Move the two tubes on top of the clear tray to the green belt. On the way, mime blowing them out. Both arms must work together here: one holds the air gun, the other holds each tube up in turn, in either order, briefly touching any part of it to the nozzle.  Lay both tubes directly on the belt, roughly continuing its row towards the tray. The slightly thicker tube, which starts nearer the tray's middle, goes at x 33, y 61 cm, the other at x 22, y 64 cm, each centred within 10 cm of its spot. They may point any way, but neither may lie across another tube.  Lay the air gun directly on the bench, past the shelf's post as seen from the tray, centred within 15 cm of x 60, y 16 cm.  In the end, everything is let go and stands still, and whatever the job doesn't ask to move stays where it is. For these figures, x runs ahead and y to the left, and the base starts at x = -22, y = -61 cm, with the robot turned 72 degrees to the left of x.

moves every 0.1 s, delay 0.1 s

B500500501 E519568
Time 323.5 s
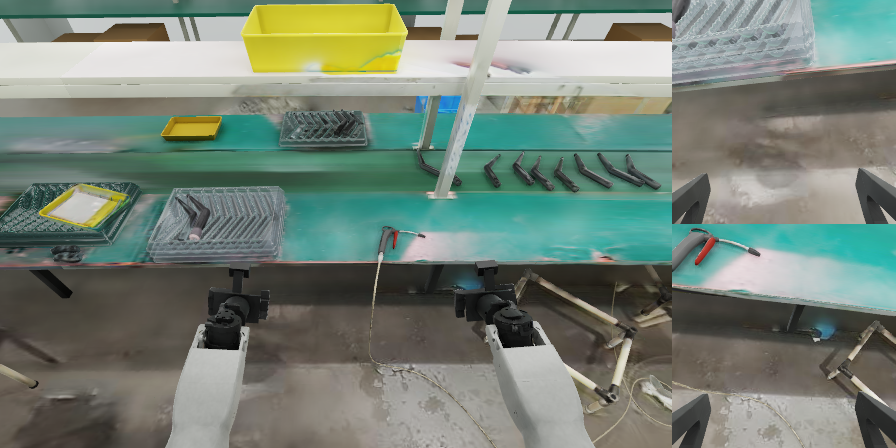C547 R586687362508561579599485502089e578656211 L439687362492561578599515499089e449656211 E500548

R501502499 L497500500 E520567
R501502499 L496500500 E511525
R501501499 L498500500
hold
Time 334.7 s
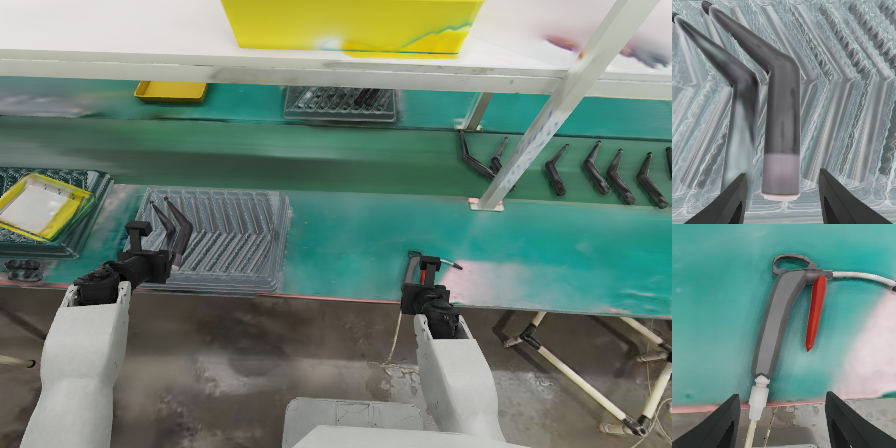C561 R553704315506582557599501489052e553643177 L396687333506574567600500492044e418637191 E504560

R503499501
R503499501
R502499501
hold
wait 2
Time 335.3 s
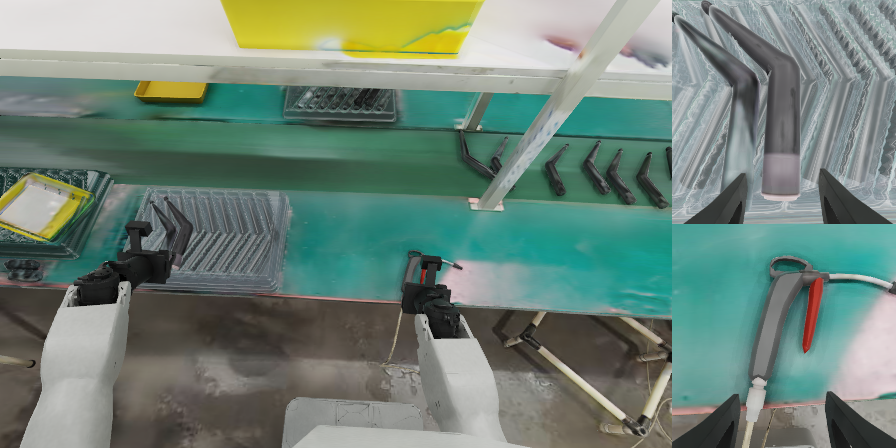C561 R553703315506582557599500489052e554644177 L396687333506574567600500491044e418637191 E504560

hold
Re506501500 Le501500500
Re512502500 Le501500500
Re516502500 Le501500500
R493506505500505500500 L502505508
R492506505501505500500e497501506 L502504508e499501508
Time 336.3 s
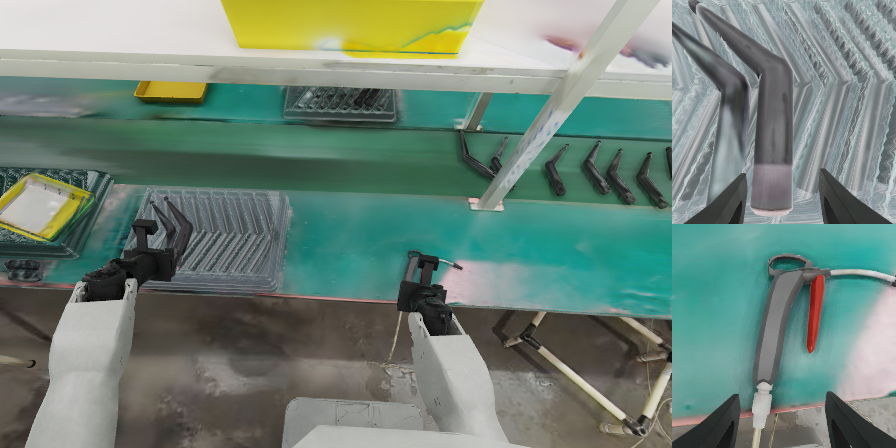C561 R554705316511582556598499481052e558645179 L398689335507575566600500491044e418638194 E504560

R488504502e507502505 L498501505e498500506
R487511507500504502500 L502507512500501500500
R500511507500505499500e503503511 L502508510e500502511
R497507505e510503509 L501502507e500501507
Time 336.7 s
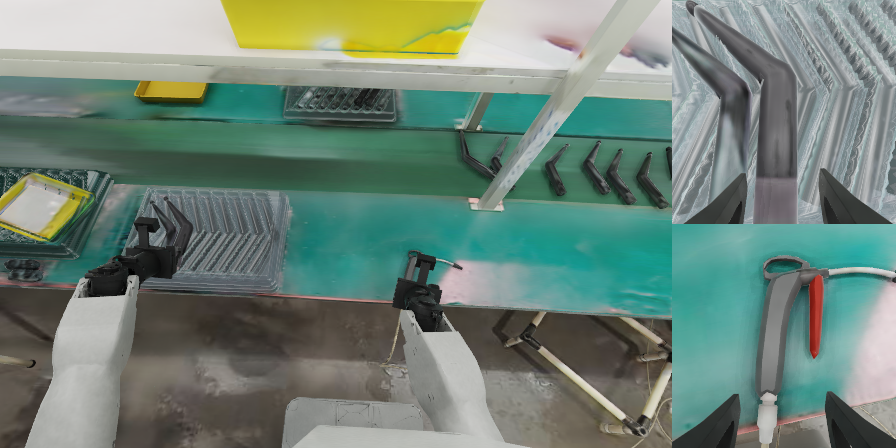C561 R552709318516582555597499474052e558645182 L398692338508575566599499490044e417638196 E504560

R490510509501504501500 L501505511501501500500
R498519512500505500500 L500514514
R496523513 L500516516
R497515512e510503516 L502512514
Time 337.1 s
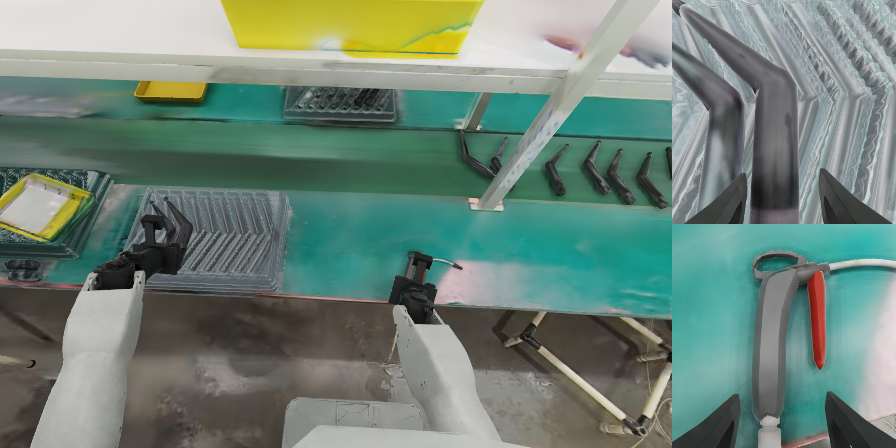C561 R551714321519582554595499469052e559646187 L398696342508574566599499489044e418639201 E504560

R502511510e515503513 L500509511
R504509507 L500509508
R502509504 L501508506
R497507501500499500488 L501505505
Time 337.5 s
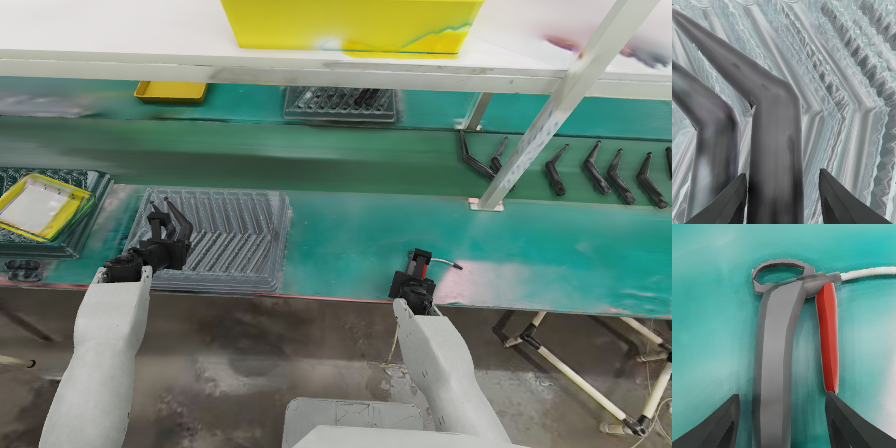C561 R553718326519582555595499468052e562647192 L398700346508574566599499488044e418640206 E504560

R496506500500499500488 L501504505
R495504499500499501460 L500503503500500500460
R496502500500499501461 L500501501500500500460
R499501499500500500476 L501500500500500500467
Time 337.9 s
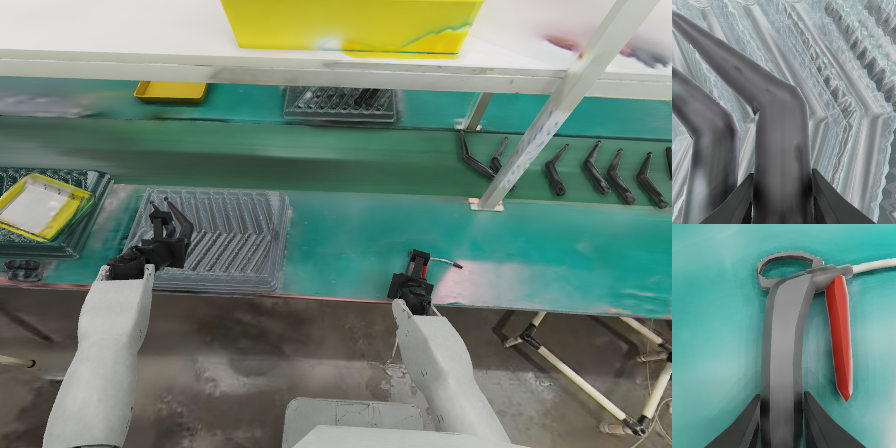C561 R551720326517582555595501469026e562647193 L398701348508574567599500489033e419640207 E504560

R499501499500500500476 L501501500500500500468
R498501499500500500476 L501501500500500500468
R501488499 L501490500
R503475499 L501479500
R501462502503493492490e518500492 L510464500500501500490
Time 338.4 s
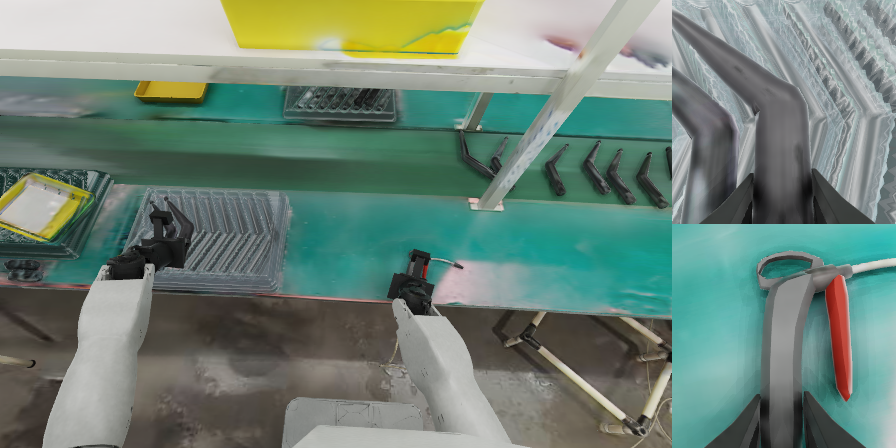C561 R551718325517582554595500469025e563647192 L399700347508575566599499488033e418640207 E504560

R499457504507487484490e529500493 L516454500501502500490
R498468506508483479490 L532456499502504500490
R498480505508483478490 L545463497503505500490
R495488506508482477490 L555474496503505499490
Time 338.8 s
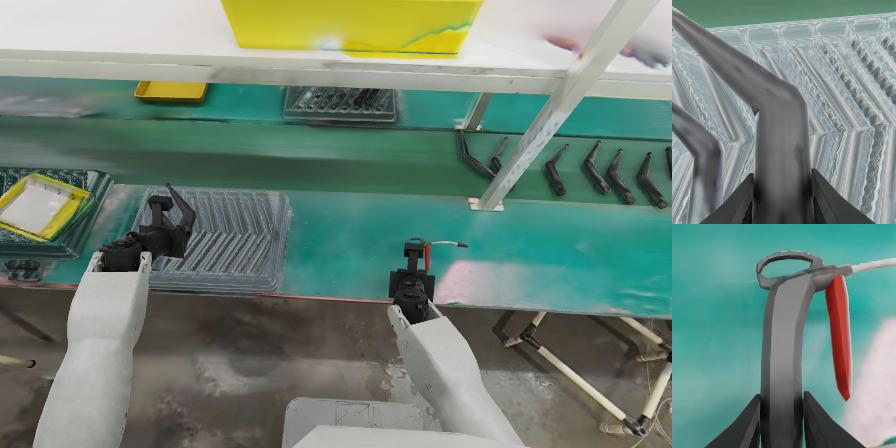C561 R550704326524572565597480486025e572647190 L407683348510573567599500485033e418639204 E504560

R496490507509482476490 L563483495503506498490
R497490509509483476490e530498510 L564489494503506498490e513504491
R497489509509483477490e528497511 L561489495503505499490e511503493
R494490508509482477490 L559489495502506499490
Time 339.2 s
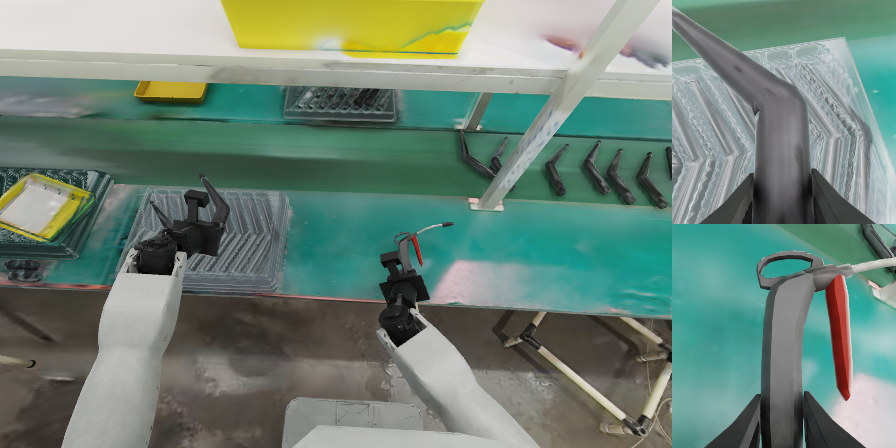C561 R547701328527555579586450505025e586646194 L432677347517570569597499477033e424641201 E504560

R492490507509481477490 L559487497503506499490
R496490509509482477490 L559486498504505499490
R497489510509483476490e528494518 L560486499504505499490
R497488511509483476490e526493519 L563486498503506498490
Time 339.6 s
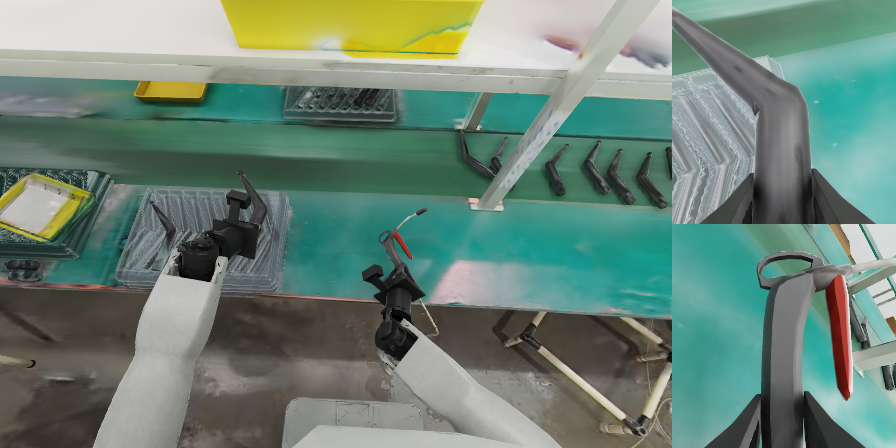C561 R543698329519537591562424518025e598644200 L456673345524568569595499469033e430643200 E504560

R494489508509483477490 L561486498503506499490
R492490507509482477490 L558485499504505499490
R496489509510482476490 L558485500504505499490
R498487512510483476490 L551487500503504499490e514504509
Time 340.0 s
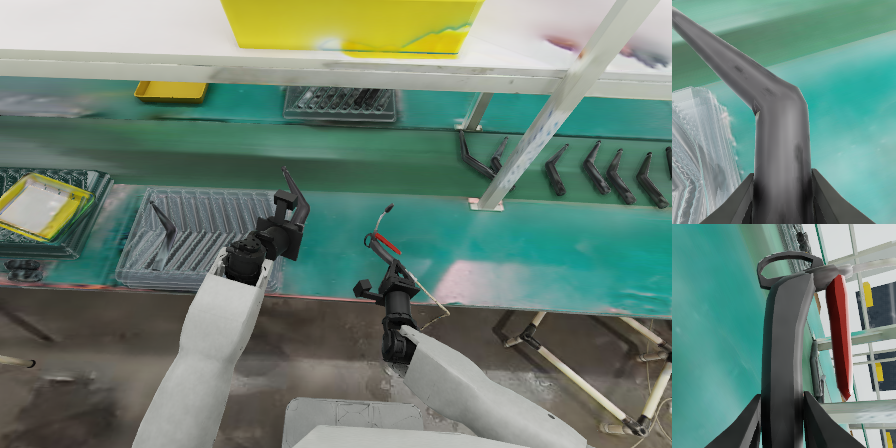C561 R538695330503522598530407520025e608641208 L481670343531565569592499460033e437645201 E504560

R498486512510483476490 L543488500503504499490e511503509
R497487511509485480490 L529489502503503499490
R497487511508488483490e516490517 L518492502
R499491508506492488490e508494508 L513493502
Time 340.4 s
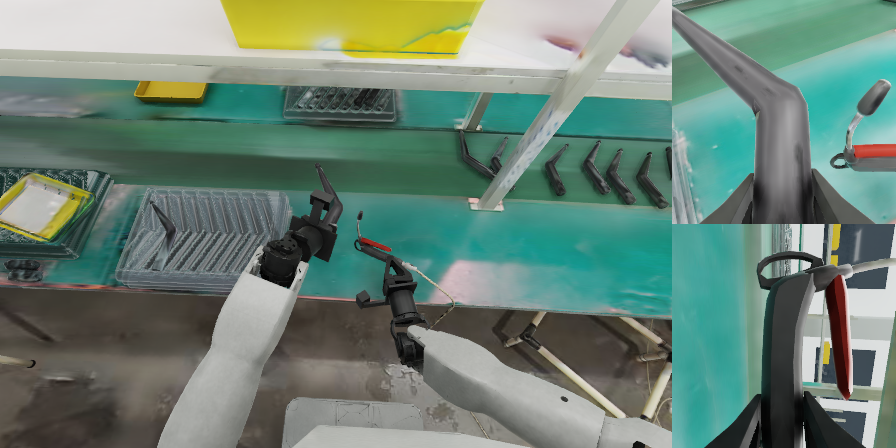C561 R535692332485513598496401512025e618636218 L497667343536563569589499455033e442647203 E504560

R498493504504495493490 L511495501501501500490
R498497501502497497490 L508496501e498500504
R498496501 L501497502
R499496501 L498498502
